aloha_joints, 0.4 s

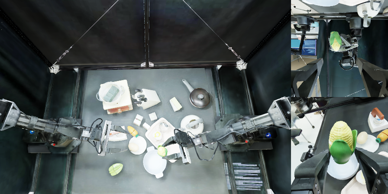R joints 14 -13 56 0 -23 18, -105 -67 177, -24 90 -36, 95 14 -28, 41. L joints -9 -20 67 -1 -44 0, -59 100 214, -17 -98 -8, 99 -16 -3, 63. Camera -156 4 1062, 34 1 -94, -1 -100 -1
[-0.165, -0.358, 1.177, -0.021, -0.766, -0.001, 1.00, 0.241, -0.219, 0.972, -0.007, -0.409, 0.316, 0.66]

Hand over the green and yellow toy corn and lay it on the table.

[-0.194, -0.232, 1.114, -0.040, -0.894, 0.028, 1.00, 0.182, -0.014, 0.896, 0.013, -0.752, 0.113, 0.34]
